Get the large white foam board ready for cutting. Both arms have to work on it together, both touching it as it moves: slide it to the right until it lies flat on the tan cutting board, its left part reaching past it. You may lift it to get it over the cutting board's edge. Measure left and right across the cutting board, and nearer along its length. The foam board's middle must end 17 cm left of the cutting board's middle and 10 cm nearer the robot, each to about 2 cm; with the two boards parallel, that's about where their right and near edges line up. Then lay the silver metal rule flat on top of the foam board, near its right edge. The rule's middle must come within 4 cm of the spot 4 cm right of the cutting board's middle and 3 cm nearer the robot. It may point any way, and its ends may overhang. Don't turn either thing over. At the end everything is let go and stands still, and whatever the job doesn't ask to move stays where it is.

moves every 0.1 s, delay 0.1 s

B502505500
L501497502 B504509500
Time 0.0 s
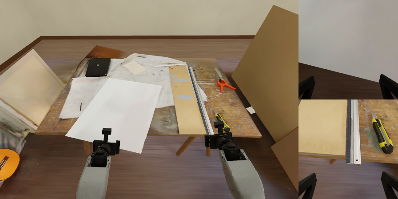C544 R589681366509561578599485500089e579651215 L439687361491565575599514500089e451651211 E500544

L501497502 B506514500
L501498501 B508516500
B509517500
B509518500
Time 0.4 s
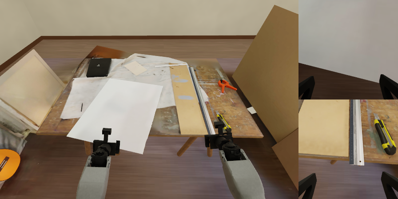C544 R589681366509561578599485500089e580651215 L439687361491565575599514500089e451651211 E500544

B509518500
B509518500
B509518500
B509518500
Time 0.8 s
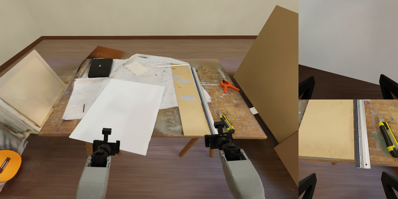C544 R589681366509561578599485500089e580651215 L439687361491565575599514500089e451651211 E500544

B508518500
B508518500
B508517500
B509517500
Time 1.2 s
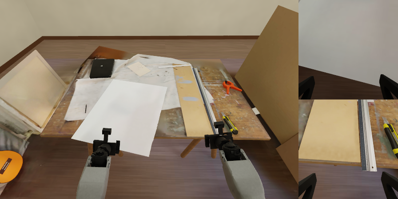C544 R589681366509561578599485500089e580651215 L439687361491565575599514500089e451651211 E500544

B509517500
B509518500
B509518500
B509518500
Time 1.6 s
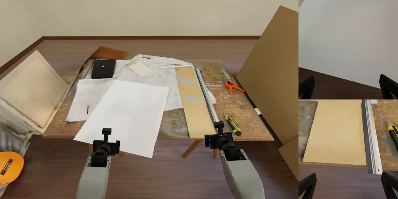C544 R589681366509561578599485500089e580651215 L439687361491565575599514500089e451651211 E500544

B509518500
B509518500
B509518500
B508518500
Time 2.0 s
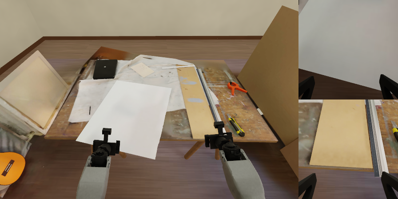C544 R589681366509561578599485500089e580651215 L439687361491565575599514500089e451651211 E500544

B508517500
B508517500
B509517500
B509518500
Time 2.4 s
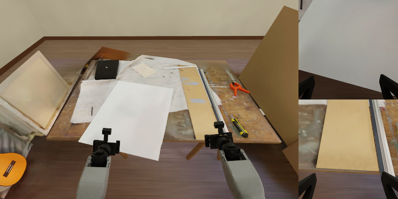C544 R589681366509561578599485500089e580651215 L439687361491565575599514500089e451651211 E500544

B509518500
B509518500
B509518500
B509518500
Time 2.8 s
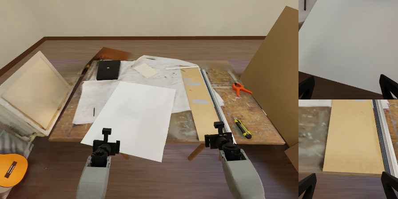C544 R589681366509561578599485500089e580651215 L439687361491565575599514500089e451651211 E500544

B509518500
B509518500
B508517500
B508517500
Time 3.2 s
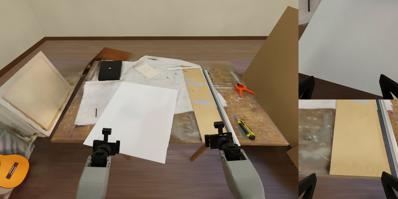C544 R589681366509561578599485500089e580651215 L439687361491565575599514500089e451651211 E500544

B508517500
B509518500
B509518500
B509518500
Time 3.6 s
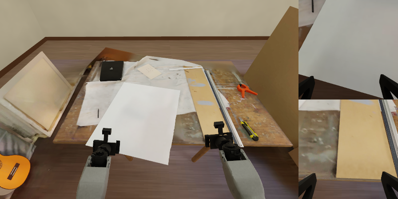C544 R589681366509561578599485500089e580651215 L439687361491565575599514500089e451651211 E500544

B509518501
B509518500
B509518500
B509518500
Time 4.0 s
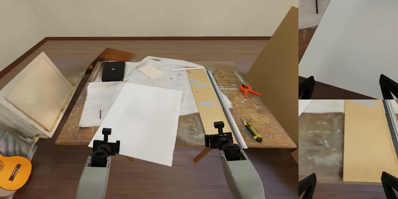C544 R589681366509561578599485500089e580651215 L439687361491565575599514500089e451651211 E500544

B509517500
B508517500
B508517500
B508518500
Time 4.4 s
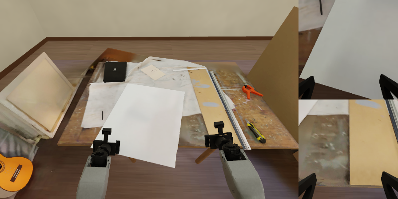C544 R589681366509561578599485500089e580651215 L439687361491565575599514500089e451651211 E500544

B509518500
B509518500
B507513500
B505509500
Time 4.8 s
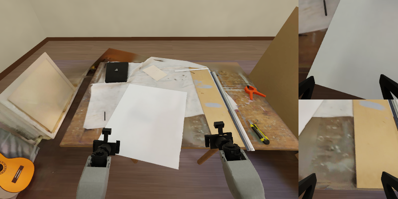C544 R589681366509561578599485500089e580651215 L439687361491565575599514500089e451651211 E500544

B503505500
hold
hold
hold
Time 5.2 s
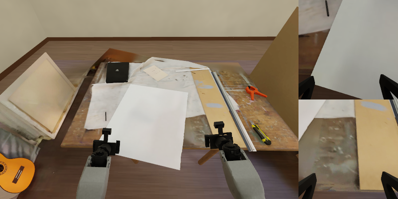C544 R589681366509561578599485500089e580651215 L439687361491565575599514500089e451651211 E500544

hold
R495501495501499497460 L500500498502502503460
R491501489502497494460 L499501496504505506460
R482504480504494489460 L497503492507508510460
R479507473505493486477 L494507487508510513479
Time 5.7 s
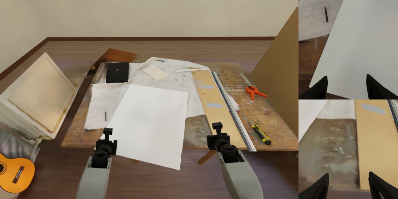C544 R586680365511558581598479502047e580651212 L440686361491560579598518497045e448651209 E500544

R479509469505493485493 L494509485508511515495
R479509470505494485500 L495509486508511515500
R478507472505494485500 L494508487509510515500
R477507473505493485500 L494508488509510515500
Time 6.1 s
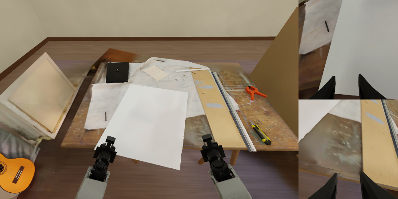C544 R577683354515549586590458508031e584650200 L439688357493547588591539486032e438649201 E500544

R477507475506493485500 L495510488508511515500
R478508475505493485500 L496510488508511514500
R476509476505493485500 L495510489509511514500
R476510476505493485500 L495511490509511515500
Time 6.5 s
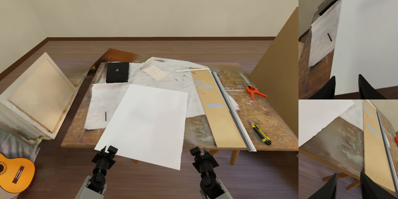C544 R566684344515537592578438512031e587648191 L439690353499534594578559480032e428646196 E500544

R476511478505493485500 L496513491508511515500
R475512479505493485500 L496512492508511514500
R474513481505493485500 L497511493509510514500
R474513482505493485500 L497511494509510515500
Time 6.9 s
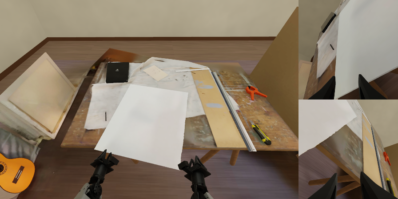C544 R555687336513526596561422513031e590646187 L438694349509522597561576478032e421643195 E500544

R473514484505493485500 L498513495509511514500
R473515486506493485500 L498512497509511514500
R473517488505493485500 L496510501509511514500
R473516493505494485500 L497509502509511514500
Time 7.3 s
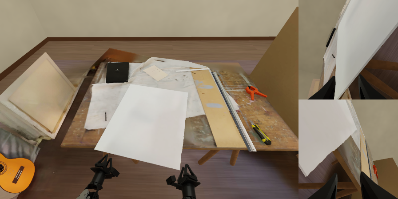C544 R542693328507516598541410512031e590646187 L439700346521512597541589480032e415641198 E500544

R473515497506494485500 L497511502510511515500
R473516499506494486500 L497511501509510514500
R482510501503496492500 L497507502505506508500
R485509503503497493500 L497504503505505507500
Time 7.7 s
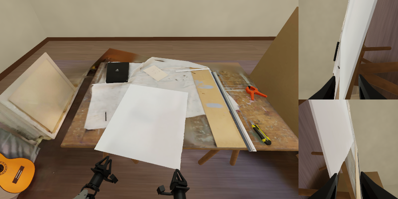C544 R531700325500508600522403508031e588648192 L439705345533506594520597487032e412640205 E500544

R485508504504497491500 L500505502506506508500
R485512505503497491500 L501507502505506508500
R487506503502497495500 L497504503503504506500
R490504503502498496500 L498503502503504505500
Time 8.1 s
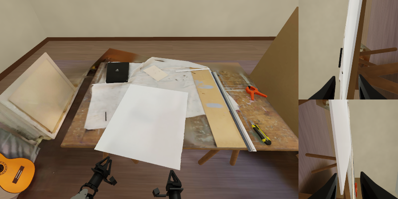C544 R526703326497504600511401504031e585649196 L440706346539502592511599493032e411640209 E500544

R492505503502498495500 L498502502503503504500
R492506504502498496500 L499503502502503504500
R493504504502499497500 L500502501502503504500
R494503503502499497500 L499502501502502503500
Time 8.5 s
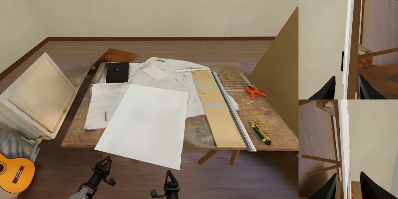C544 R523706327494501600505400502031e584650199 L440708346544502590504600496032e410639212 E500544

R493503502501499497500 L498501501502502503500
R493503502501498497500 L499502501502502503500
R495502503501499497500 L500502501502502503500
R497501503 L499501502
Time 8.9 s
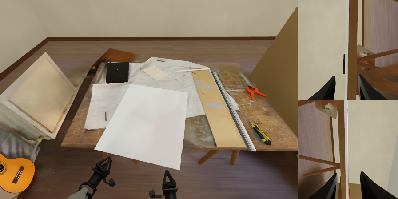C544 R520707327492500600501400500031e582650201 L440708346546501589501600499032e410639213 E500544

R498500502 Le504502499
Le503502498
hold
L502502498
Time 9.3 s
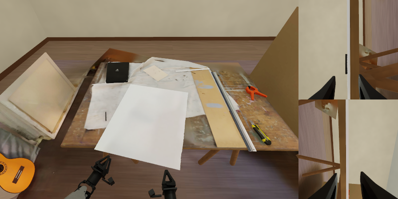C544 R520707328492500600500400500031e582650202 L439707348547500588499600500032e411639214 E500544

L501501499
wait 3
L502501499
hold
R493500511 L503501508
R487501519 L506501515
R487498519 L506502512
R488495517 L506496515
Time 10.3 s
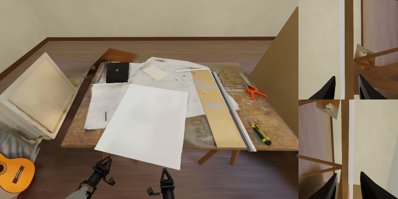C544 R517709331492500600499400500031e579651205 L440710349546502589499600498032e412640216 E500544

R490499514 L504498513
R491502512 L503500511
R492501510 L504500508
R494500508 L504500506
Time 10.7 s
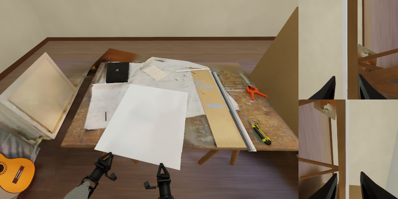C544 R513708337492499600500400499031e575651210 L441709354546501589499600499032e414641220 E500544

R495499507 L504500505
R495500507 L503501505
R495501506 L503501505
R495500506 L503500506e508503503
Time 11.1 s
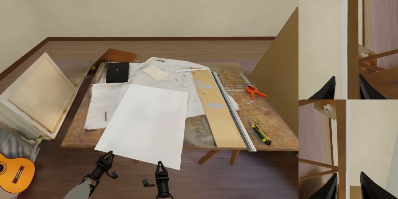C544 R512708340492500600500400499031e573652212 L442709356546501589499600499032e415641222 E500544

R495499505 L503499505e508503502
R497500503500499501468 L502500502500500499468
R499501501500499501468 L502502499499500499468
R500501500500500500483 L500501500500500500484
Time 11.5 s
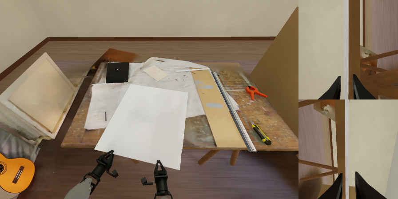C544 R510708341492500600500400500010e572652214 L442708357547500588500600500010e417642223 E500544

L501502500
hold
L500503499
L500503499
L500502500
L500502500
L500503499
L500503499
L500502499
L500502500
L500502500
L500502500
L500503499
L500503499
L500502499
L500502500
R501494500 L501497500
R502488500 L501492500499500499496
R507481501500499499496 L507487499
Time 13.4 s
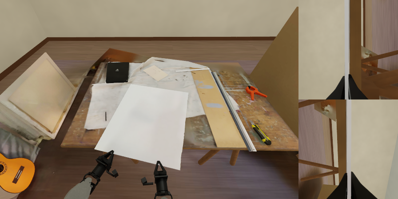C544 R510708341492500600500400500004e572652214 L443708357547500588500600500004e417642223 E500544

R511478501 L512483500500499498496
R523481502501498498496 L522487498501498499496
R532484504502497498496 L530489498501498499496
R525488504502497499496 L525492500
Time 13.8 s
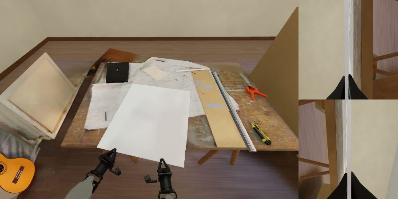C544 R516701342491502600499400502004e580651212 L449703358546501589501600498004e416642219 E500544

R525493504502497499496 L527495501501498499496
R530496506502497500496 L531497501501498500496
R534494508502497500496 L536496503501497500497
R523494505502498500496 L525496503
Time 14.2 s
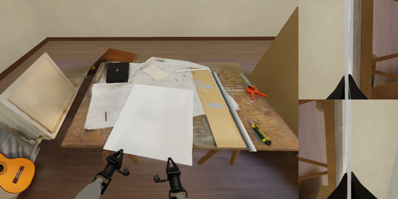C544 R527701344488503599498400502004e590650211 L459703357543502590502600498004e421644216 E500544

R522494505502498500496 L524496503
R528494508502498500496 L527497503501498500496
R534494510502497500496 L534496505
R525494507502497500496 L527496504
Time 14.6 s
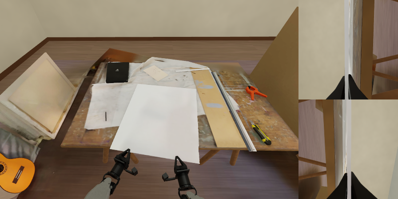C544 R538701346485503599498400502004e597648212 L470703357541501591502600498004e427646216 E500544

R524493508502498500496 L525496505501498499496
R528493510502498500496 L527496506
R533494512502497500496 L535496506501497500496
R524494509502497500496 L527495506
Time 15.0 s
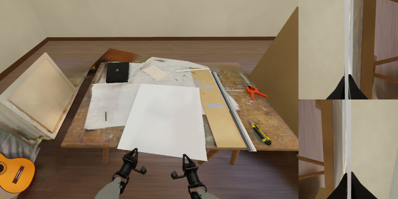C544 R549701349483502599498400502004e603646213 L480703359539501592502600498004e433648217 E500544

R523494509502498500496 L525495506
R528494511502498500496 L528496507501498500496
R534495513502497500496 L533496508
R525493509502497500496 L527495506
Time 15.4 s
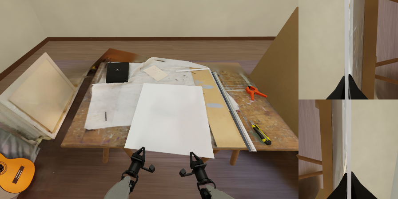C544 R558701352481502598498400502004e608644214 L489703360537502593502600498004e439650219 E500544

R524493509 L526495507501498499496
R527494512502498500496 L528497507
R534495514501497500496 L534497507501497500496
R524493510502497500496 L526494507
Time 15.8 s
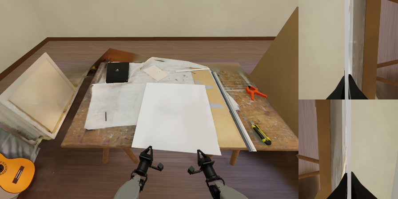C544 R571701356478502598498400502004e614641217 L502703362534502594502600498004e448651222 E500544

R524493510502498500496 L527494508
R528494512502498500496 L529497508502498500496
R534495515501497500496 L533498509
R524493511502497500496 L527495507e517499511
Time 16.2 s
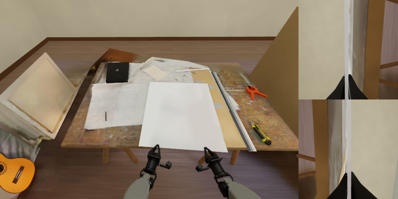C544 R581702360476502597498400502004e618639220 L512703365532501595502600498004e456651225 E500544

R524492512502498500496 L527493508501499500496
R527493514502498500496 L527496509501498500496
R534494516501497500496 L534498509
R525493512502498500496 L527495508501498500496
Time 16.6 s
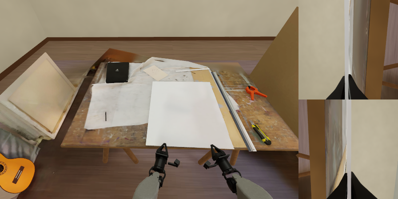C544 R590702363474502596498400502004e621637223 L521703367530501595502600498004e463650229 E500544

R522493512502498500496 L525493508
R521495511 L522496507501499500496
R522495512501498500496 L521498507500498500496
R517494510 L519496506e508496514
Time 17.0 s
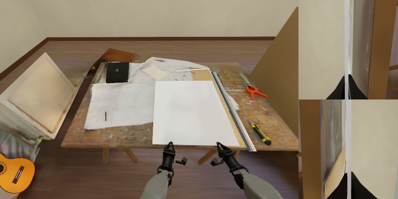C544 R602702367471502596498400502004e623635228 L532703369528501596502600498004e472649234 E500544

R514494508 L516496505e504496514
R511496507501499501496 L512497506
R508497506 L508498505500500501496
R507497506 L508498504
